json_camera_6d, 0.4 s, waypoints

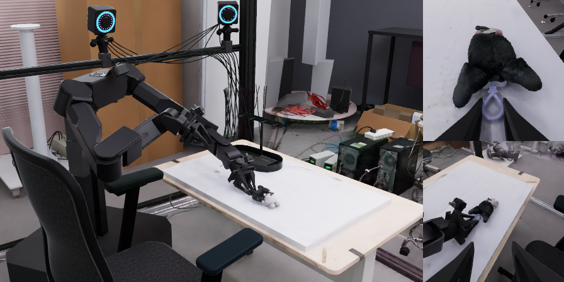R -14 9 1664, 83 55 -4, -26 33 -91, 45. L 153 193 1761, 43 75 -49, -86 17 -49, 24. Camera 797, 0 -94 -34
{"right": {"position": [-0.014, 0.009, 1.664], "rotation": [0.493, -0.765, -0.416, -0.258, 0.328, -0.909], "gripper": 0.045}, "left": {"position": [0.153, 0.193, 1.761], "rotation": [0.283, -0.633, -0.721, -0.856, 0.173, -0.488], "gripper": 0.024}}

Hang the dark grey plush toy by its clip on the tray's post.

{"right": {"position": [-0.014, 0.009, 1.664], "rotation": [0.493, -0.765, -0.416, -0.258, 0.328, -0.909], "gripper": 0.046}, "left": {"position": [0.146, 0.124, 1.770], "rotation": [0.180, -0.449, -0.875, -0.911, 0.258, -0.320], "gripper": 0.000}}
